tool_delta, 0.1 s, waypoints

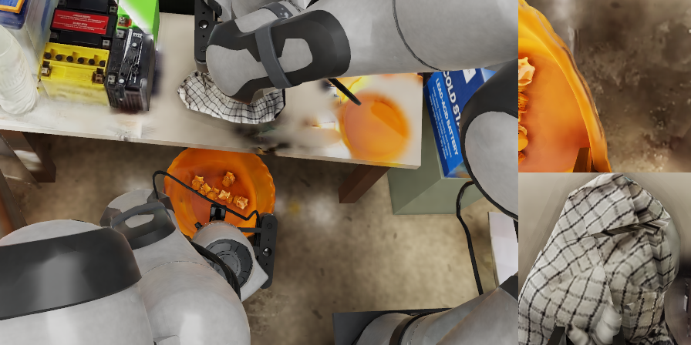R 86 822 477, -1 100 3, -2 -3 100, 32. L 49 995 244, 0 94 34, -5 34 -94, 5. Camera 1234, 13 93 35, 99 -14 0

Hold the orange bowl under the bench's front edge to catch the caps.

R497524509503499499468 L502536572501501496495
